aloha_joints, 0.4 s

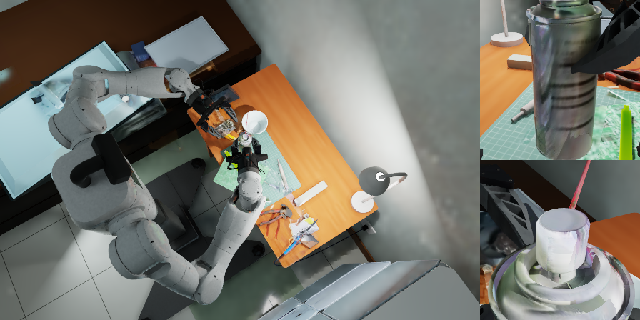R joints -78 -58 62 -103 21 23 35, 444 14 158, 42 82 -38, 89 -46 -1, 51. L joints 74 -36 -51 -88 -41 -7 -48, 419 101 140, 30 -91 -27, -95 -31 -1, 78. Camera 193 -372 1393, 15 26 -95, 86 -51 0
[1.286, -0.628, -0.897, -1.542, -0.715, -0.126, -0.838, 0.99, -1.365, -1.020, 1.075, -1.791, 0.372, 0.403, 0.605, 0.64]

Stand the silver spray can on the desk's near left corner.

[1.293, -0.668, -0.897, -1.506, -0.724, -0.162, -0.835, 1.00, -1.309, -1.046, 1.040, -1.752, 0.365, 0.396, 0.646, 0.13]
